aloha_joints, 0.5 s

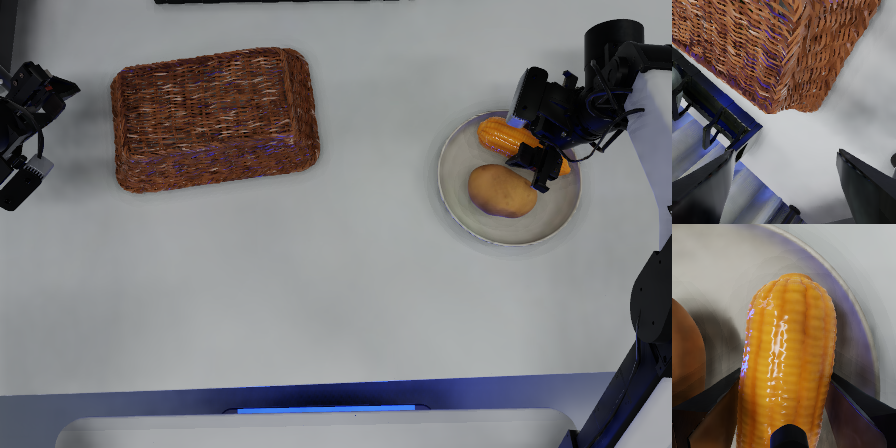R joints -5 123 94 -57 -21 -72, 426 -284 23, 8 35 -94, 92 -38 -7, 44. L joints 9 98 74 -28 25 150, 449 299 139, 59 -32 -74, -32 75 -58, 62. Camera 130 -33 788, 24 0 -97, -2 -100 -1
[0.162, 1.710, 1.285, -0.495, 0.434, 2.619, 0.70, -0.094, 2.148, 1.633, -0.987, -0.365, -1.261, 0.49]

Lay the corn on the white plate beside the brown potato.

[0.162, 1.710, 1.285, -0.495, 0.434, 2.619, 0.68, -0.141, 2.081, 1.744, -1.175, -0.368, -1.311, 0.63]
